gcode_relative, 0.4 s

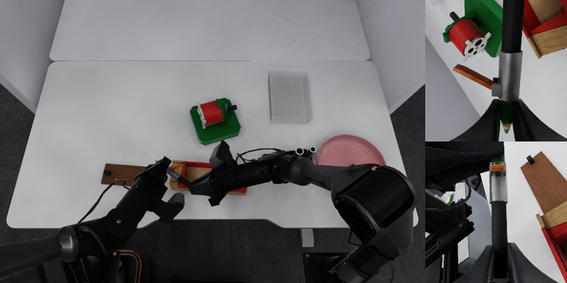R 197 43 137, -11 90 -43, 77 -20 -61, 11. L 239 127 174, 77 -22 -60, -40 57 -72, 10. Camera -4 -4 876, 41 0 -91, 0 -100 0

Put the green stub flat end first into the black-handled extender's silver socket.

T1 G91 G1 X0.1 Y-0.3 Z-1.1 A-0.1 B0.2 C-0.2 S0.0
T2 G91 G1 X1.0 Y1.3 Z0.6 A0.0 B-0.1 C0.3 S6.5
